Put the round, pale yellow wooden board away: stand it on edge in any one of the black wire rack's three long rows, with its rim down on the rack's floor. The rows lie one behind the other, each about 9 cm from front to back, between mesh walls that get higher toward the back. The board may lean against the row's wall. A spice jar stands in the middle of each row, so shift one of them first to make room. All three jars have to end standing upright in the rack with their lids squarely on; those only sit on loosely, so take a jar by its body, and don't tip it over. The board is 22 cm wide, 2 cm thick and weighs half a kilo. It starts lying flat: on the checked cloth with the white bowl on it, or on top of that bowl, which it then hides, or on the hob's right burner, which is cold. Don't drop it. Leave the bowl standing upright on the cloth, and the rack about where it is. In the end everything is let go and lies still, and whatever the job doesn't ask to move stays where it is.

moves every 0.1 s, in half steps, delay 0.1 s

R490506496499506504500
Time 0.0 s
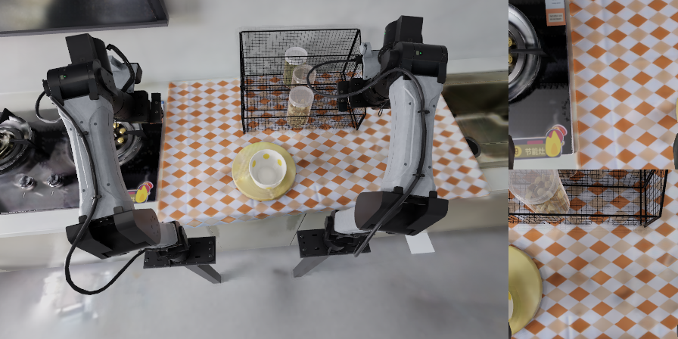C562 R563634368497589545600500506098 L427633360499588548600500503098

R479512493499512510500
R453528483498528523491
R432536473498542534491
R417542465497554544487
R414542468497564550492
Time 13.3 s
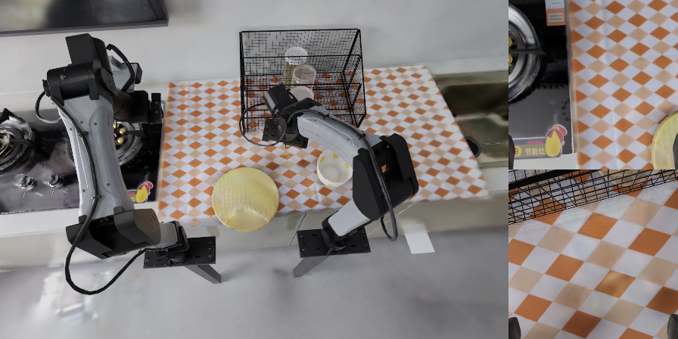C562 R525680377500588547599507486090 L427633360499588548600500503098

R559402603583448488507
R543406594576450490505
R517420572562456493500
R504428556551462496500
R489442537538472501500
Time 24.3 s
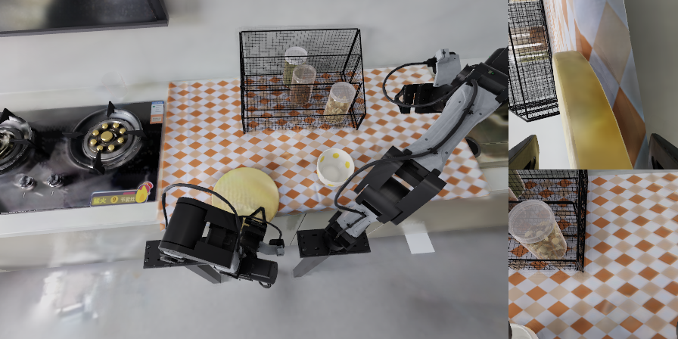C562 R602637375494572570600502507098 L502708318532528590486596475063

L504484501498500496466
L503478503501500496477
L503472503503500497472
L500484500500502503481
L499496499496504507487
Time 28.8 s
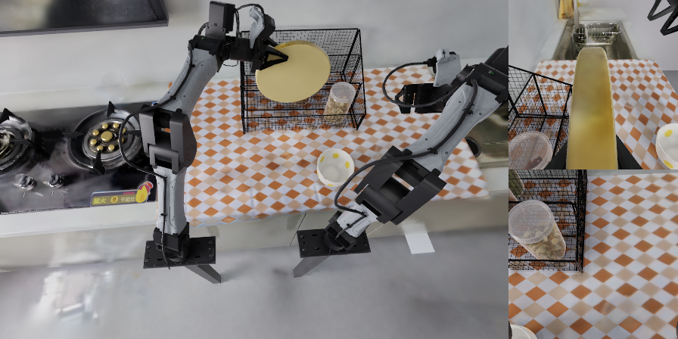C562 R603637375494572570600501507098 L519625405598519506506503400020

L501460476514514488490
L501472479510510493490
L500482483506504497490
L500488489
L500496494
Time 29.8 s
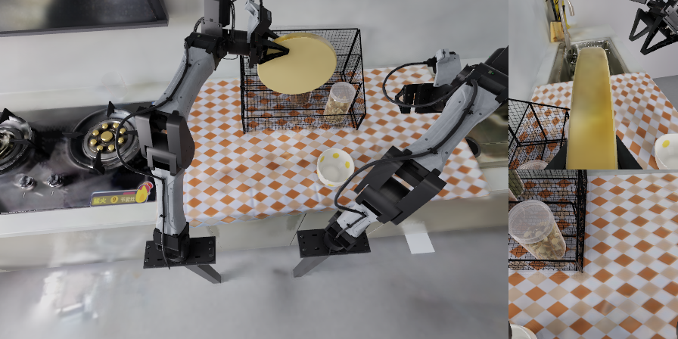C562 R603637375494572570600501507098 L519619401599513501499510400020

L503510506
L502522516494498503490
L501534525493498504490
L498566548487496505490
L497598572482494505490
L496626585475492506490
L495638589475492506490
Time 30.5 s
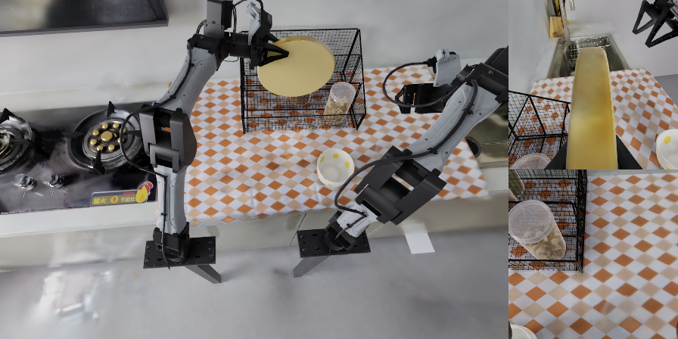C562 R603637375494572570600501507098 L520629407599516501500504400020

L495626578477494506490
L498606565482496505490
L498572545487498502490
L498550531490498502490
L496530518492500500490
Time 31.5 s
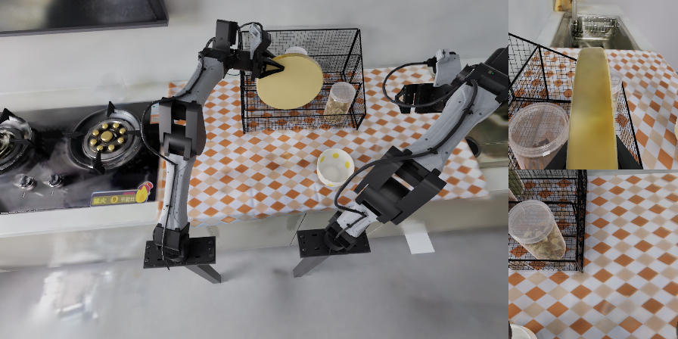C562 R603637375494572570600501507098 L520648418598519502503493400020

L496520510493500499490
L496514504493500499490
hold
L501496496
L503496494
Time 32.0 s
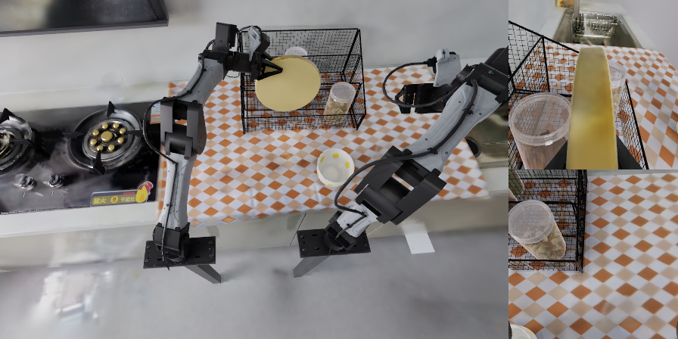C562 R603637375494572570600501507098 L519652420598520502504490401020

L503496494
L503496494
L503496494
L503498494
L503500494
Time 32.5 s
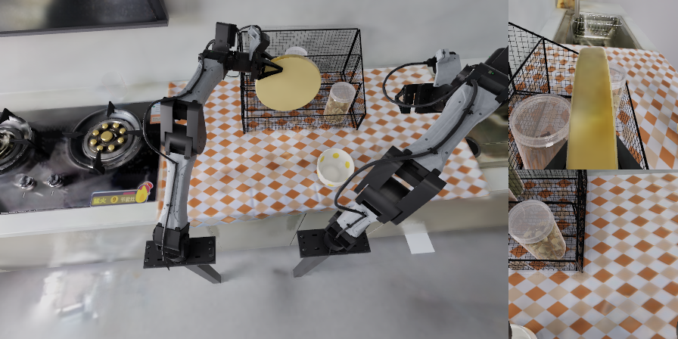C562 R603637375494572570600501507098 L519651420598519502504490401020

L501500496
L501500496
L501496496
L500496497
L501494499
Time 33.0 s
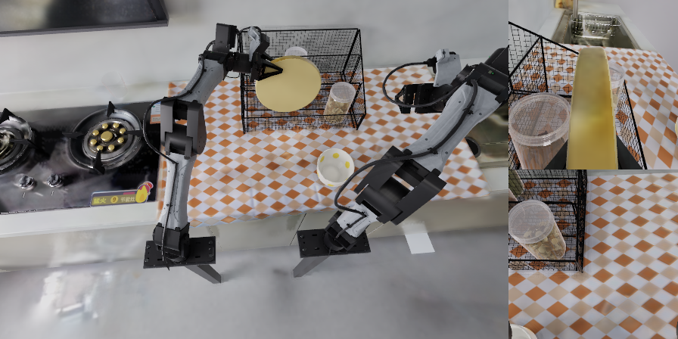C562 R603637375494572570600501507098 L519652419598519502504489401020

L501492499
L501494499
L497504503
L497516509499498501490
L496526513
L496536516494498503490
L495546520494498503490
L493556524492498503490
L493566524489496506490
L492568523487494507490
L489564520486492509490
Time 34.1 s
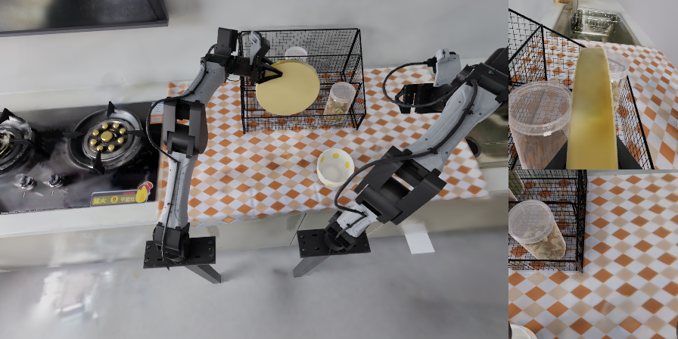C562 R603637375494572570600501507098 L519659421598520501504484401020

L488562519486490512490
L488554521489490512514
L488552521490490510505
L488552524490490510520
L486566523486490512513
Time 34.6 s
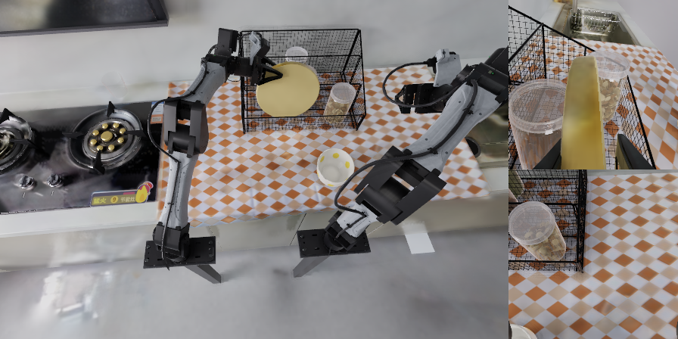C562 R603637375494572570600501507098 L519657421598519500503486401030

L488568524486488512527
L488570524486488512519
L477564527486486512520
L465552528486484512511
L444526529490480510511
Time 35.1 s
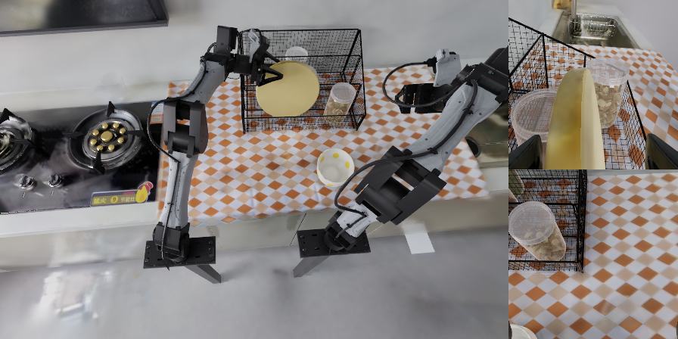C562 R603637375494572570600501507098 L518655422598517500502489401069

L430500530495478509506
L418470524499476507500
L414448517504476504500
L431458511503478506500
L448480511500482506500
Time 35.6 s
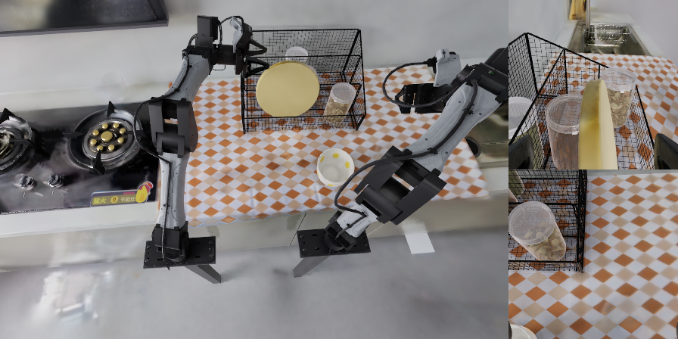C562 R603637375494572570600501507098 L506643424599514508509496400074

L471518516492484509500
L483550520483486509500
L489564523479486510500
L489564523479486510500
L489564526479486510500
L489564526479486510500
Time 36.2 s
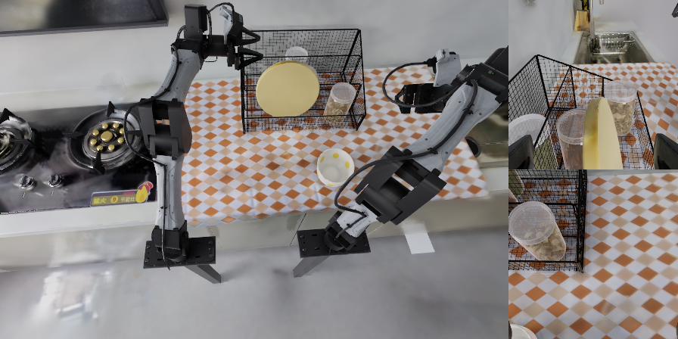C562 R603637375494572570600501507098 L502635422599512510510502401074

L489562526482486510500
L491558524485486510500
L493552521489488509500
L498542517492492506500
L500526511494496503500
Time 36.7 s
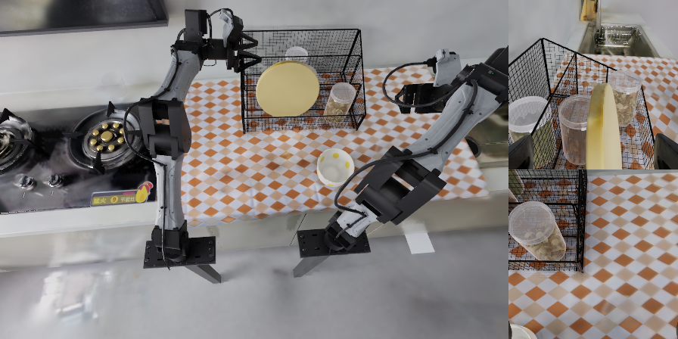C562 R603637375494572570600501507098 L501641425597517515516495401074

L500508506
L500494500
L501488499
L500488497
L500488497
L501488499
L501488499
L501488499
L501488499
L501490499
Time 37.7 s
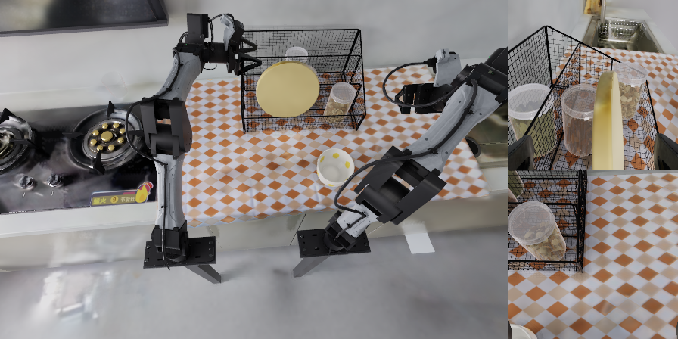C562 R603637375494572570600501507098 L501644426597518516517493402074

L500492497
L500494497
L500494497
L500494497
L501496499
L501496499
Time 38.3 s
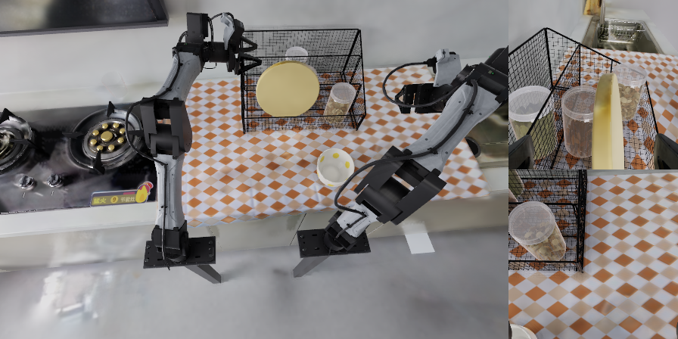C562 R603637375494572570600501507098 L501643425597518515517494402074

L501496499
hold
hold
hold
hold
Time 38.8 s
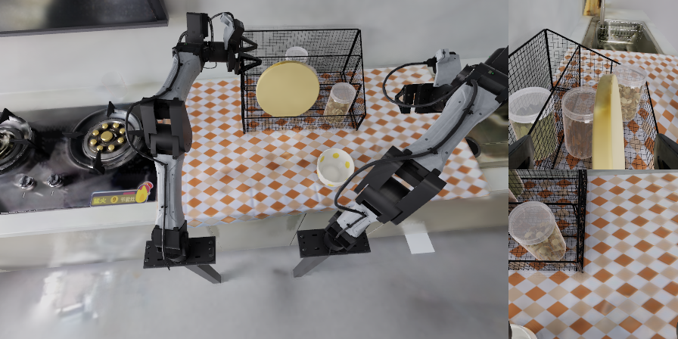C562 R603637375494572570600501507098 L501643426597518515516494402074

hold
hold
hold
hold
hold
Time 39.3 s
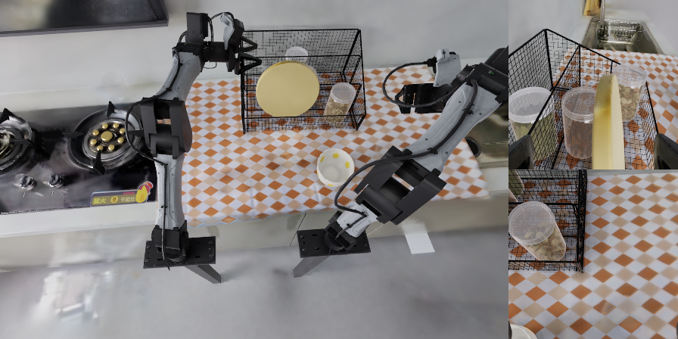C562 R603637375494572570600501507098 L501643426597518515517494402074

done
